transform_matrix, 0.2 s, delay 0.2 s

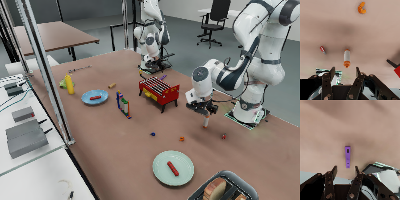R 94 -233 109, -46 -19 -87, 38 -92 0, 53. L 319 425 152, -49 -11 -87, 21 -98 1, 58. Camera 1126 908 806, -53 -65 -55, -78 63 0
right matrix: 0.799 0.384 -0.463 0.094 0.333 -0.923 -0.191 -0.233 -0.501 -0.002 -0.865 0.109; gripper: 0.053
left matrix: 0.847 0.213 -0.486 0.319 0.180 -0.977 -0.114 0.425 -0.500 0.009 -0.866 0.152; gripper: 0.058

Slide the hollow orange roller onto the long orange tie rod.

right matrix: 0.799 0.383 -0.463 0.094 0.332 -0.924 -0.191 -0.233 -0.501 -0.001 -0.865 0.109; gripper: 0.052
left matrix: 0.837 0.254 -0.484 0.303 0.218 -0.967 -0.130 0.422 -0.501 0.003 -0.865 0.121
